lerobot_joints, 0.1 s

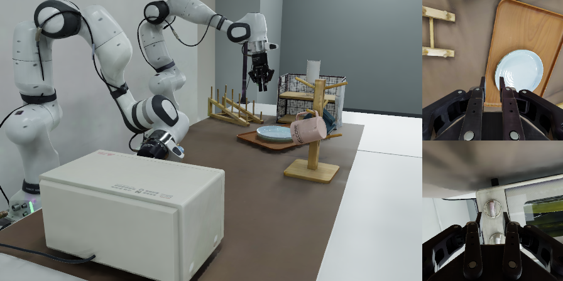R joints 22 4 7 -144 -55 90 -15, 359 -463 82, -3 -95 -30, 98 -8 18, 35. L joints -8 -22 10 -135 -2 123 -63, 473 487 206, 16 -6 -99, 94 -30 17, 23. Camera 999 -1325 537, -38 87 -30, 92 40 0
{"right_j1.pos": 21.7, "right_j2.pos": 4.4, "right_j3.pos": 6.8, "right_j4.pos": -143.8, "right_j5.pos": -54.7, "right_j6.pos": 89.6, "right_j7.pos": -14.8, "right_grip.pos": 40, "left_j1.pos": -7.7, "left_j2.pos": -21.9, "left_j3.pos": 10.0, "left_j4.pos": -134.8, "left_j5.pos": -1.9, "left_j6.pos": 123.1, "left_j7.pos": -63.1, "left_grip.pos": 26}

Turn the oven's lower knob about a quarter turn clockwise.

{"right_j1.pos": 22.3, "right_j2.pos": 7.4, "right_j3.pos": 7.3, "right_j4.pos": -143.1, "right_j5.pos": -55.9, "right_j6.pos": 87.4, "right_j7.pos": -17.1, "right_grip.pos": 40, "left_j1.pos": -7.7, "left_j2.pos": -21.9, "left_j3.pos": 10.0, "left_j4.pos": -134.8, "left_j5.pos": -1.9, "left_j6.pos": 123.1, "left_j7.pos": -63.1, "left_grip.pos": 25}
